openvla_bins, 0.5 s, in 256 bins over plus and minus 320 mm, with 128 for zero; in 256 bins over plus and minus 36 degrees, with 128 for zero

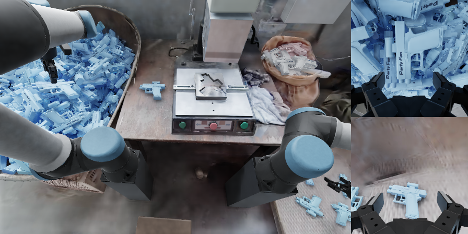R 919 360 924, 0 -27 96, 100 2 1, 85. L -559 -186 711, -38 62 69, 61 73 -32, 78. Camera 1169, 0 -58 -82

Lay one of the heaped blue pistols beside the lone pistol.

128 128 128 128 128 128 255 121 141 141 127 128 127 233
